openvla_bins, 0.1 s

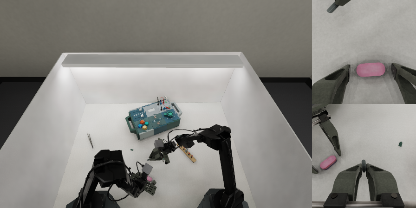R -27 321 944, -76 57 31, -26 -71 65, 5. L -45 424 904, 28 17 94, 87 37 -33, 60. Camera 975, 1 -67 -74

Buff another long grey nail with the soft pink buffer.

128 128 128 128 128 128 0 128 127 127 128 128 128 225
